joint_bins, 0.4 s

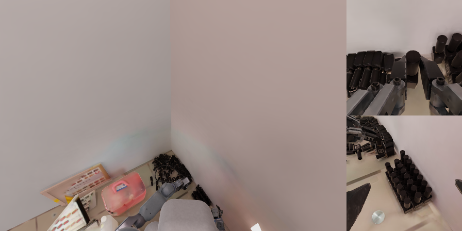R joints -115 71 27 123 12 -14 4, 297 -213 227, 80 11 -59, 15 -99 1, 101. L joints 48 -75 13 -74 0 20 21, 504 -89 127, 48 -61 -63, -84 -53 -13, 15. Camera -50 33 1539, 68 3 -73, 4 -100 0

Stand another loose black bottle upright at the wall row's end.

128 128 128 128 128 128 128 255 127 104 126 162 110 108 112 0
